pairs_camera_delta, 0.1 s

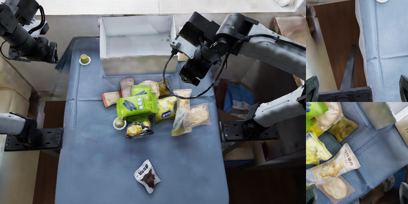R 125 -107 768, -21 20 96, 52 -80 28, 89. L -363 -139 773, 1 26 97, 100 8 -4, 89. Camera 860, 0 -38 -92

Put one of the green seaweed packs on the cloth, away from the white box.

R: position x=-62 y=+38 z=+12 rotation rx=-1.5 ry=-5.5 rz=-11.5 grip=-1 | L: position x=+25 y=+20 z=+18 rotation rx=-4.4 ry=-1.2 rz=-1.7 grip=-1
